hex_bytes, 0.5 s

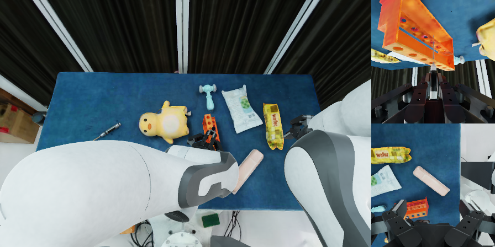R 271 516 136, 0 100 3, -8 3 -100, 85. L 101 706 254, 35 50 79, -91 -1 41, 11. Camera 834, 2 92 39, 100 -2 0

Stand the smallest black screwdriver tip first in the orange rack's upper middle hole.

8008008008008008000038847FD846800800800FE9
